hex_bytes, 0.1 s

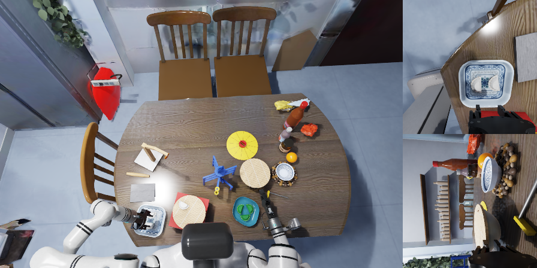R 288 1236 230, -26 11 96, 3 99 -11, 18. L -275 1198 92, 33 94 -5, 19 -1 98, 42. Camera 1302, -2 91 41, 100 2 0

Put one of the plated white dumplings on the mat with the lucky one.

800800800800800800B968517F78187E07E27F0588
